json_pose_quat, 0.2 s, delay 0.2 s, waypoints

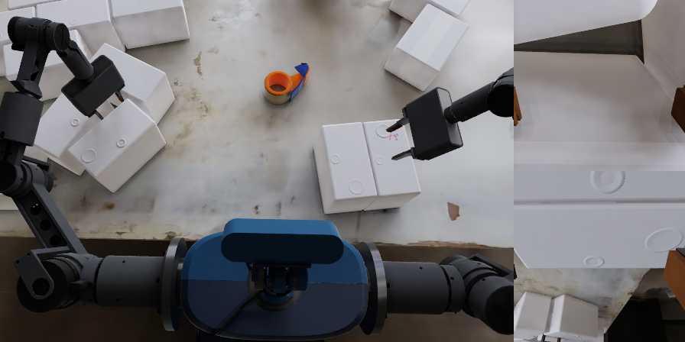R 344 -304 244, -4 48 -88, -100 -9 0, 68. L 475 443 146, -2 -3 -100, 78 -63 0, 68. Camera -36 35 1100, 33 0 -94, 2 -100 1
{"right": {"position": [0.344, -0.304, 0.244], "rotation": [0.166, -0.714, 0.656, 0.182], "gripper": 0.068}, "left": {"position": [0.475, 0.443, 0.146], "rotation": [0.008, 0.902, 0.431, -0.017], "gripper": 0.068}}

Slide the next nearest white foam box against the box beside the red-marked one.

{"right": {"position": [0.343, -0.308, 0.248], "rotation": [0.166, -0.713, 0.657, 0.179]}, "left": {"position": [0.460, 0.426, 0.145], "rotation": [0.009, 0.902, 0.431, -0.020]}}
